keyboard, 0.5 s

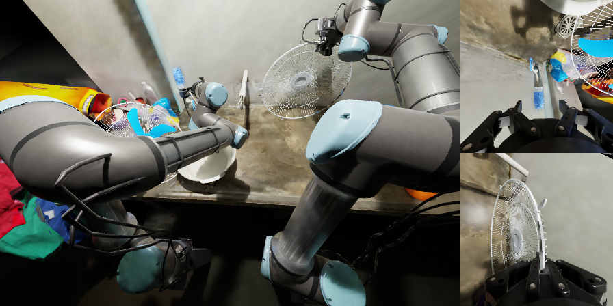R 381 381 762, 0 77 64, 5 -64 77, 9. L -212 498 676, -50 45 74, -85 -7 -53, 87. Camera 772, -4 86 51, 100 5 0

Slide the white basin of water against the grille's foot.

R> d1 x9
